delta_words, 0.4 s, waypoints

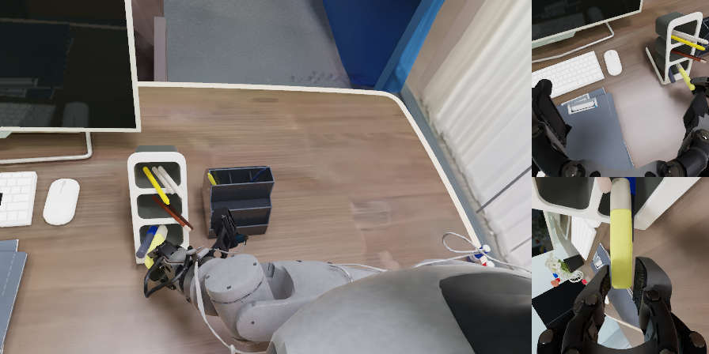R -67 710 317, -56 66 50, 48 75 -45, 24. L -300 470 284, 17 56 81, 98 -3 -19, 121. Camera 835, 14 80 58, 98 -18 0

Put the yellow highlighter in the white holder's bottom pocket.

R right 2 down 28 away 42 cw 3 tipleft 1 close 24
